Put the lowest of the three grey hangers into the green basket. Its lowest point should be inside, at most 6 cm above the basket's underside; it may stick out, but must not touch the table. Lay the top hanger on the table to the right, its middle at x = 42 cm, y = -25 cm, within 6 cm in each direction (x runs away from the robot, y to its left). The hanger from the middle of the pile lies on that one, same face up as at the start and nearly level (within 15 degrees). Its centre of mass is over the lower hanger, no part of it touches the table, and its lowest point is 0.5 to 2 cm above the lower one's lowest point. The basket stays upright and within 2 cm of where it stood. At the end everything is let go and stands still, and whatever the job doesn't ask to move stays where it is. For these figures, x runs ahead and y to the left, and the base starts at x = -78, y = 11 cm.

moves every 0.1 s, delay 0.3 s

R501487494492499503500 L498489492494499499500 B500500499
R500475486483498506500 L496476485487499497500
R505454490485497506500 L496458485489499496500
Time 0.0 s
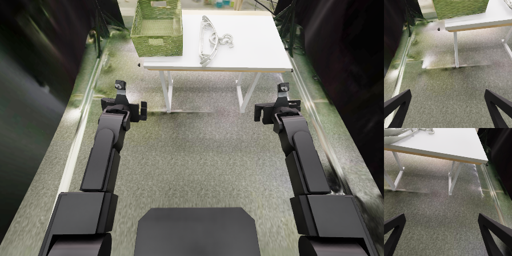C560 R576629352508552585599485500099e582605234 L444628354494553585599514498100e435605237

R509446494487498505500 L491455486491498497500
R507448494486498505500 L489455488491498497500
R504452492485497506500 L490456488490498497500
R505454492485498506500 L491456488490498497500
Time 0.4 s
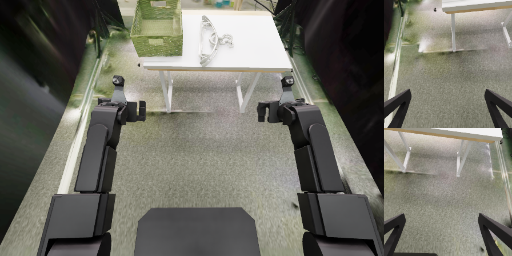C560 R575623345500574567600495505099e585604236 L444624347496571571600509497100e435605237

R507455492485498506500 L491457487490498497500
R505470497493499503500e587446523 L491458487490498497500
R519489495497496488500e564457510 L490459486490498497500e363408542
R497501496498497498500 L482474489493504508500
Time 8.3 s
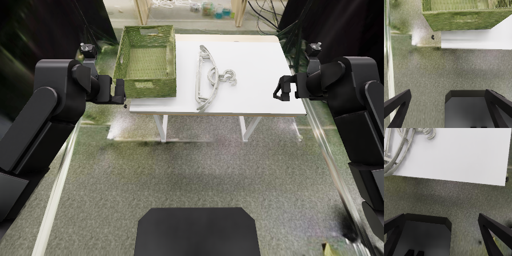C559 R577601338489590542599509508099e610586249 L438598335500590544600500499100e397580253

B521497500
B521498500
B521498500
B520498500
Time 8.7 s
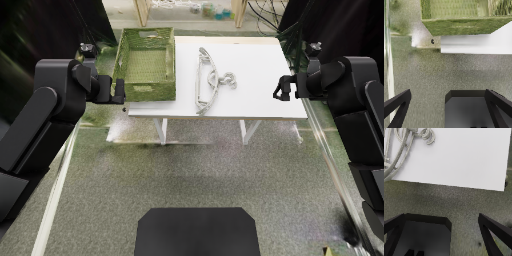C560 R578603340488590542599509509099e613587252 L440600335499590544600500501100e399581253

B520498500
B520498500
B521498500
B521498500
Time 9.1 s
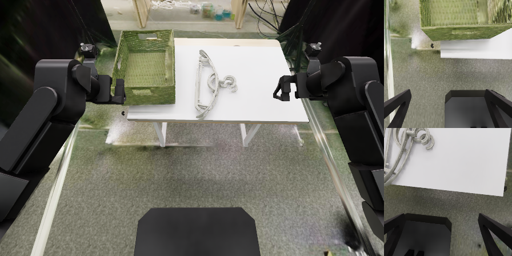C560 R576603343488590542599509509099e611587255 L438600338499590544600500501100e397581256

B521497500
B521497500
B521497500
B521498500
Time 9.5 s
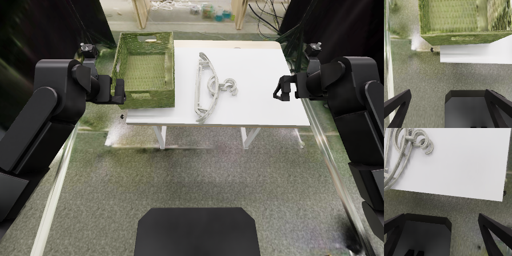C561 R575602339488590542599509509099e610586250 L437599333499590544600500501100e396580252

B521498500
B521498500
B521498500
B521497500
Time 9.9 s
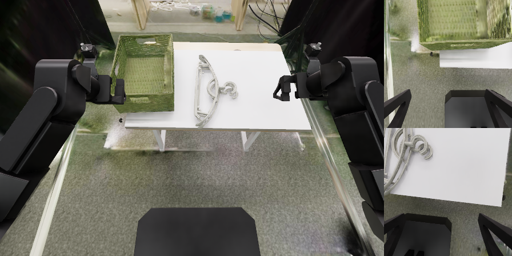C560 R573606336488590542599509509099e607590248 L435603332500590544600500500100e394584250

B521497500
B521497500
B521498500
B521498500
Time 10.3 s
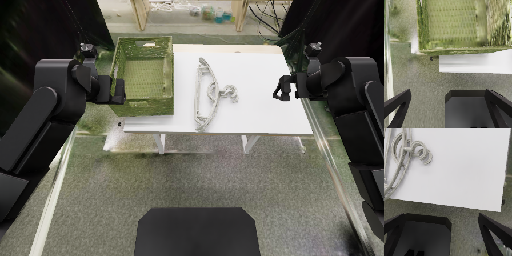C560 R576606337488590542599509509099e611591249 L438603332499590544600500501100e398585250

B521498500
B521498500
B521498500
B521498500
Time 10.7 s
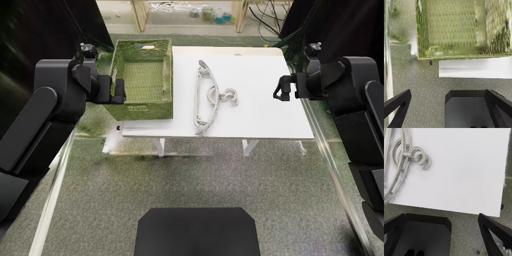C560 R573602340488590542599509510099e608586252 L435599333499590544600500502100e395580251

B521497500
B521497500
B521497500
B521498500
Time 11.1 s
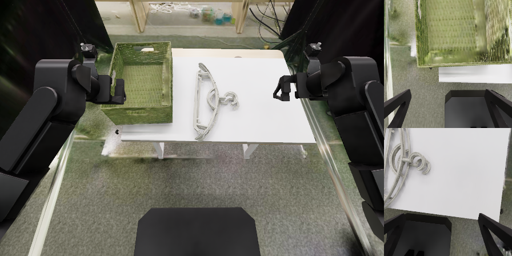C559 R575601339488590542599509509099e609585251 L437598334499590544600500501100e396579252

B521498500
B521498500
B521498500
B521497500
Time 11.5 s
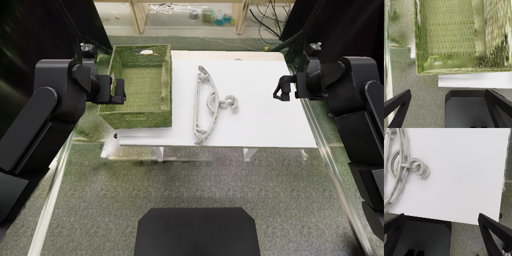C560 R574603340488590542599509510099e609588252 L436600333499590544600500502100e396582251

B521497500
B520497500
B520498499
B520498500
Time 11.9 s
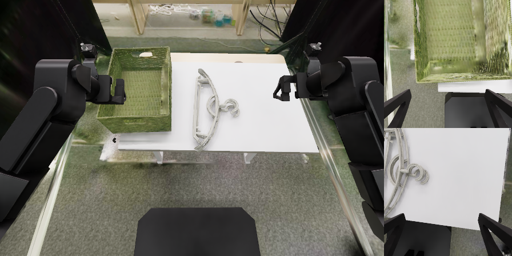C561 R574603338488590542599509509099e609587250 L436600333499590544600500501100e396581251

B521498500
B521498500
B521498500
B521498500
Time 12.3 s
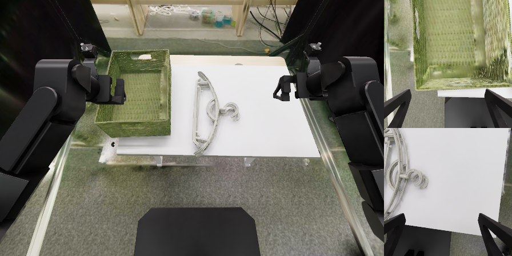C560 R576603339488590542599509509099e611588251 L438600334499590544600500501100e398582252

B521497500
B521497500
B521497500
B521498500
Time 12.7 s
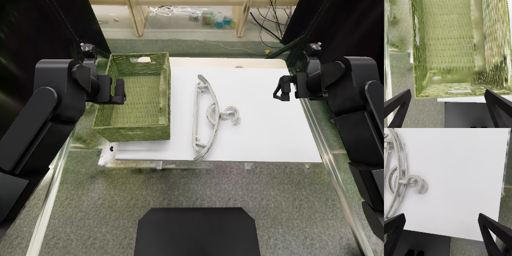C561 R576602338488590542599509509099e611587250 L438599333499590544600500501100e398581251

B521498500
B521498500
B521498500
B516498500
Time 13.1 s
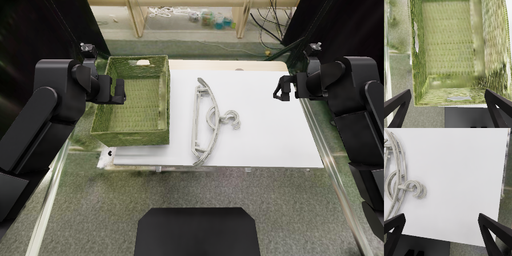C559 R574601341488590542599509509099e608585252 L436598335499590544600500501100e395579253

B511498500
B506499500
hold
hold
